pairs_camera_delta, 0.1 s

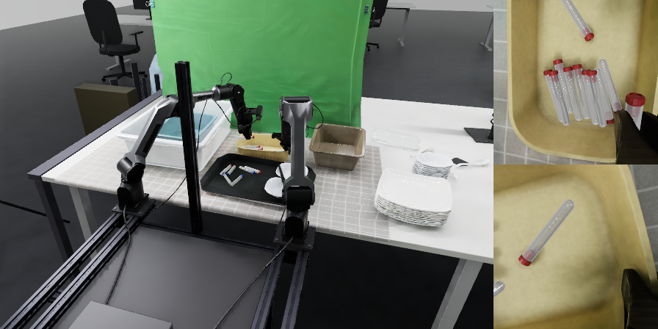R 183 -60 1532, 10 66 75, 89 27 -36, 8. L 9 -126 1529, 27 77 58, -18 63 -75, 11. Camera 774, 0 -87 -50

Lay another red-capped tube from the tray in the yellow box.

R: position x=+0 y=+0 z=+0 grip=-6 | L: position x=+14 y=+31 z=+27 rotation rx=-3.2 ry=-6.9 rz=-9.1 grip=-6
